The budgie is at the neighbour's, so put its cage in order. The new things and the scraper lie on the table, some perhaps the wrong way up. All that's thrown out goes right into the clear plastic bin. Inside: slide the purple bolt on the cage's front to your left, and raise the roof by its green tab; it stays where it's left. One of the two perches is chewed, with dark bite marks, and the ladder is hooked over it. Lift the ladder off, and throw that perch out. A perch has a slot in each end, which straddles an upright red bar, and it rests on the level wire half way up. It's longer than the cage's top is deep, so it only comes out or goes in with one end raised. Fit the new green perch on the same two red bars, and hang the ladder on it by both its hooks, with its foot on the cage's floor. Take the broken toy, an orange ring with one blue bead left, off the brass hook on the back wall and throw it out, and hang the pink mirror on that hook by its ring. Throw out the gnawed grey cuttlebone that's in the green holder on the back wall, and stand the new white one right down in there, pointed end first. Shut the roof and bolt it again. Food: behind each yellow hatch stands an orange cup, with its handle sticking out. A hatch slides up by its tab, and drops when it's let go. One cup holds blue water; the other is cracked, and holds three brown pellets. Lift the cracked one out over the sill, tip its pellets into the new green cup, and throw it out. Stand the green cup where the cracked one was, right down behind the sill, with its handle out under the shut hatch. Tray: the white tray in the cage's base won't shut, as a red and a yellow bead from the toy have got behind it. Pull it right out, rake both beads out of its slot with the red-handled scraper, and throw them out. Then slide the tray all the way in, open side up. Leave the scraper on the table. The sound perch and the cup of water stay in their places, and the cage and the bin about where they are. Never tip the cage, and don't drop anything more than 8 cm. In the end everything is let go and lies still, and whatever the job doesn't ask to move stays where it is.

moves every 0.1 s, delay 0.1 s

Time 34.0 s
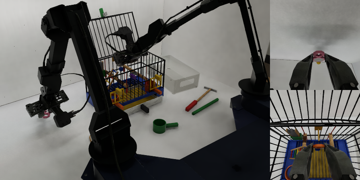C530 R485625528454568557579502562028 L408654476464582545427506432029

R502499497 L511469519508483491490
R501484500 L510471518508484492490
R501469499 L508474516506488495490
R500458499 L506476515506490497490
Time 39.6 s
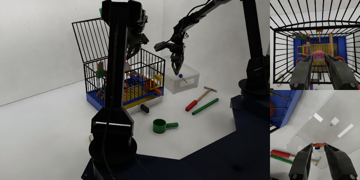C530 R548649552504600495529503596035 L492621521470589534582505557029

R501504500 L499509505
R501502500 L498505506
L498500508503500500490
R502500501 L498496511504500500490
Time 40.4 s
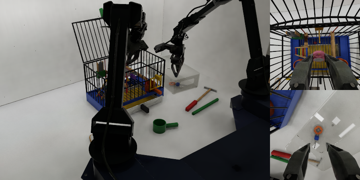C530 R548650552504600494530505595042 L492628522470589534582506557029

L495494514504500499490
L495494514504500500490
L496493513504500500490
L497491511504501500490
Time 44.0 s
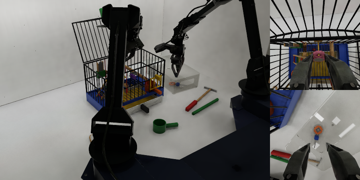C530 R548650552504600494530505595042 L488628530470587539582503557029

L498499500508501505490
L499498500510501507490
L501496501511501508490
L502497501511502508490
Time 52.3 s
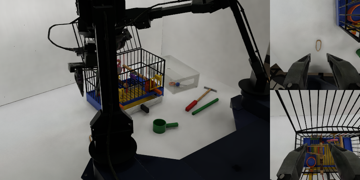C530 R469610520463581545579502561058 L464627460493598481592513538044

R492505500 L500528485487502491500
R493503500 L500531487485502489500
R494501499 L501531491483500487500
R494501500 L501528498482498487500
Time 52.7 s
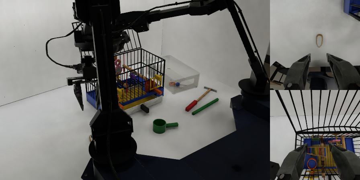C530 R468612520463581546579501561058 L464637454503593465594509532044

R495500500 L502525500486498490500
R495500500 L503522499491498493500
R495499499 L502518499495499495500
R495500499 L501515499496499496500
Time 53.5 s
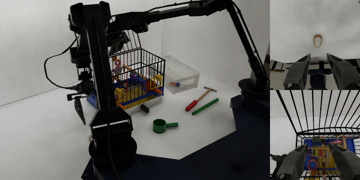C530 R467612521462580546579502561058 L465648452517583447594502533044

R499500498 L500507502
L500504502
L500502503
R500501500 L499502502
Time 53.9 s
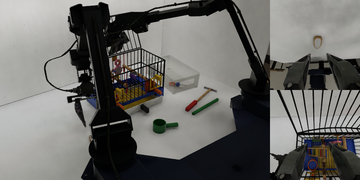C530 R467612520462580546579502562058 L465649452518582446594501533044

R499502500 L499502503
R500503502 L500502503
R500502501 L500502502
R500501502
R500502502
R500503502
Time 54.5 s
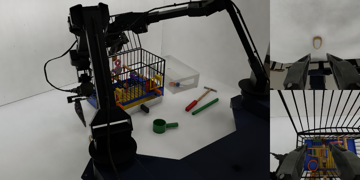C530 R466613520462580546579502562058 L465650452519582446594501533044

hold
hold
R501501501
hold
hold
hold
R501501502
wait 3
R497511505 L502513493
R495520508 L503524488499501499500
R494524510 L504529483
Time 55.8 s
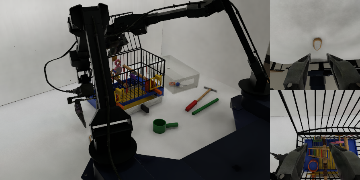C530 R465615520462580546578502562058 L465652452519582446594500533044

R495516510 L504521485
R495513510 L503514488
R495512509 L502509492
R495512509 L502507493
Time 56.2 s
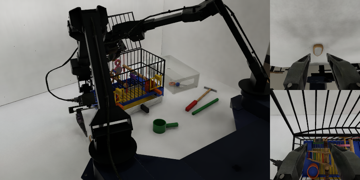C530 R464622523462580546578501562058 L466659449519582446594500533044

R497506508 L502505493
R498505507 L501505494
R498503507 L501506494
R497504507 L501506494
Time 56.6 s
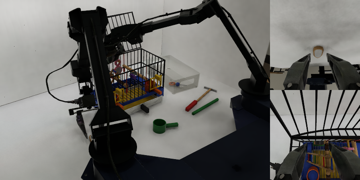C530 R462626525462580546578501562058 L466661449519582446594500533044

R497503506 L501505494
R498500505 L501506495
R500498504 L501508495500500500500
R500498503 L501506496
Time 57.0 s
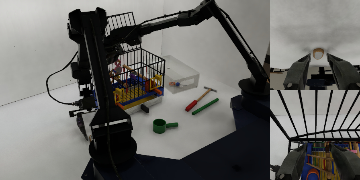C530 R462627526462580546578502562058 L466662449519582446594500533044

R500498502 L501503496
R500498502 L501502494
R501499502500500501460 L501501494
R501499502500500501460 L501501494
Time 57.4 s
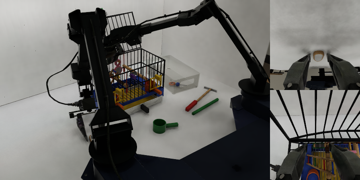C530 R461627526462580546579502562052 L466664449519583447594500533044

R501499500500500500460 L501501496
R502500499500500499471 L501500497
R502500499500500499471
R502500499500500500471
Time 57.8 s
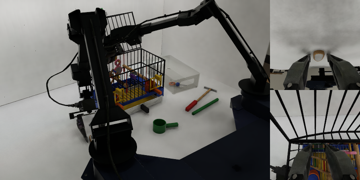C530 R461627527461580546578502562029 L466664448519582446594500533044

hold
R500499498
hold
hold
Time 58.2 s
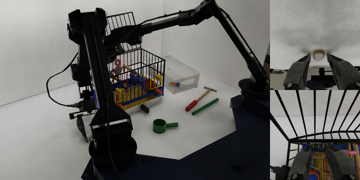C530 R461627527461580546578502562029 L466664448519582446594500533044

L499500500500500500460
L499500501500500500460
L500500501500500500470
L500500500500500500472
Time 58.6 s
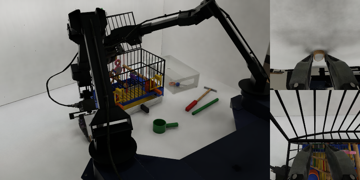C530 R461627527461580546578502562029 L466664448519582446594500533029

L500500500500500500472
L500500500500500500472
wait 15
R500479499 L500476504504500501490
R500457498500500502490 L499453509507499501490
R499455496 L501445516514499502490
R499459495 L503451518519498502490
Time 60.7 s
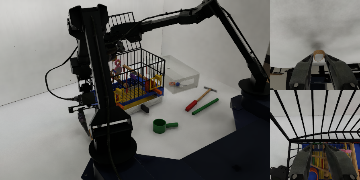C530 R463622527463581546579502561029 L466655449519585450594499533029

R497474495 L504469513514499501490
R497474493 L503472514516498501490
R498471492 L504469516519498501490
R500461489 L504462520523498501490
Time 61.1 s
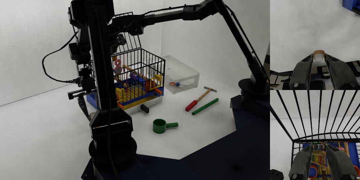C530 R464616527463581546580502560029 L468643453518593467594494534029

R502457486501499502490 L504460520523498502490
R503459491501500501490 L504461520523498502490
R505464497501501501490 L504461520523497502490
R508471503500503499490 L505461522524498502490
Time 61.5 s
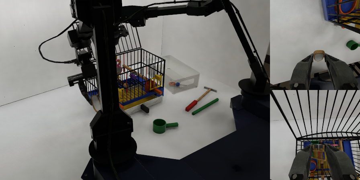C530 R467606524464581547580501560029 L469630459517598494593486534029

R510473506500504499490 L505460521523498502490
R506478505500503500490 L503474515515498501490
R510480511500505499490 L503475515515498502490
R517481519500507497490 L504471518518498502490
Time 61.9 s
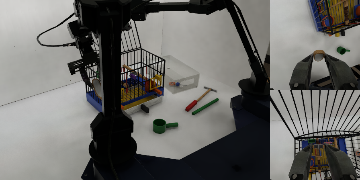C530 R470601525469583547583499556029 L471619464514597517593480532029

R524482526499509496490 L504467521521498502490
R529484531498509496490 L504470521521499502490
R523485525499507497490 L503477517516499502490
R524489525498506497490 L502482516514499502490
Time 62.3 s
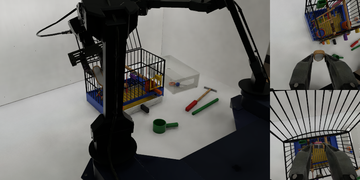C530 R480599535481586548588493546029 L471609470511590542592475530029

R526493524498505497490 L502485516513499502490
R530495525497505496490 L502485518514499502490
R524497520498504497490 L502488515511500501490
R524498521498503497490 L503490515511500502490
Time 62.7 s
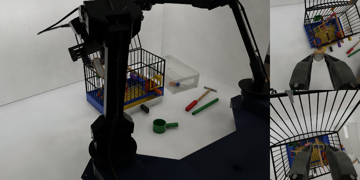C530 R488598541488588546590491542029 L471605474508584553592473528029

R527497522497503498490 L502490518512499502490
R530497525496503497490 L501489522514499503490
R523497520497503498490 L501492516510500502490
R522499519497502499490 L501495517510499502490
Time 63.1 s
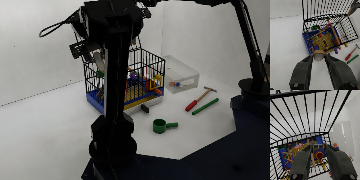C530 R497599549493590543592489539029 L471602479505576564593472526029

R524500520496501499490 L501498520511498503490
R529501525495501498490 L500499525513497504490
R523500521496502499490 L502501518508499503490
R522505520495502499490 L502500518508498503490
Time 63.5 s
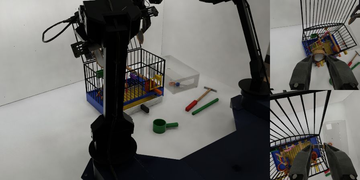C530 R506600556496593538592489537029 L471601485501568574593473524029

R520510519494500498490 L501500520509497504490
R524516523492500498490 L500500523510496505490
R520515520494501498490 L501500518508497504490
R520519522493501498490 L501498520508496505490
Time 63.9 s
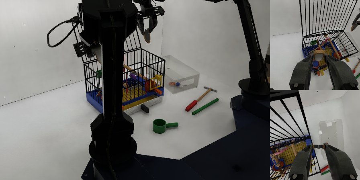C530 R513602563497595531592490537029 L470601491494559580593475525029

R519525522491499498490 L500497524509494507490
R519524525490499498490 L501496527510494508490
R521526529490499499490 L502497527509493508490
R520527527489499499490 L500497527508492508490
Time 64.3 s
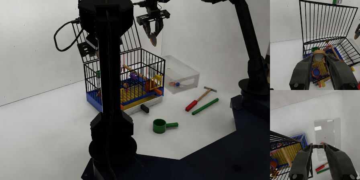C530 R521610571500598521592492539029 L470602498484551585593479530029

R519530525489498499490 L500495528508491509490
R511520517493498500490 L501495520506494505490
R511521517492498500490 L502497520505493506490
R512524518491496501490 L501497524505492507490
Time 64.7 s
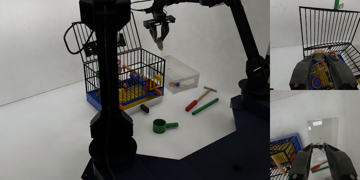C530 R529619579501600508591496541029 L469604505471543585591485539029

R517530522489496501490 L503498527505490509490
R514521518493498501490 L504496521504494506490
R511523515494499501490 L504499524504491507490
R507528512494497501490 L503502529504487510490
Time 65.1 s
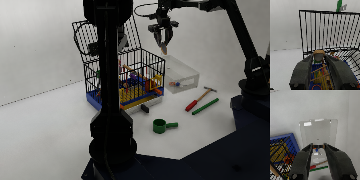C530 R534627584500600499590500544029 L469605512460538583588491547029

R505531507495497501490 L504507527503488510490
R505529504496498500490 L505509521502491507490
R503524502 L502508514502495504490
R501526499 L501507510501498503490
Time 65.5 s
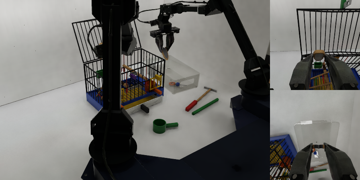C530 R537635586500600494589503546029 L469610519445533577581499558029

R498527499 L500505508
R499530499 L501503508
R498532501500499501490 L500504508
R498532503 L500504508
